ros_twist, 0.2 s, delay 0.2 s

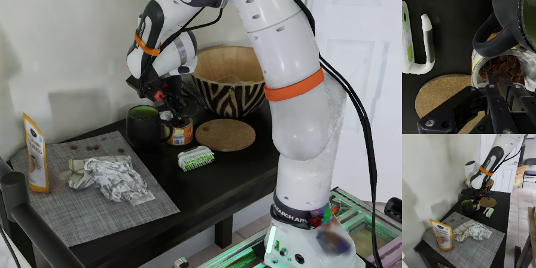R 550 -76 72, -4 -20 -98, 100 -5 -2, 12. Camera -604 737 865, 68 -53 -51, -61 -79 0

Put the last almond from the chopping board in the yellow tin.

twist: {linear: {x: -0.001, y: -0.003, z: 0.057}, angular: {x: 0.00, y: 0.00, z: 0.00}}
gripper: {position: 0.024}
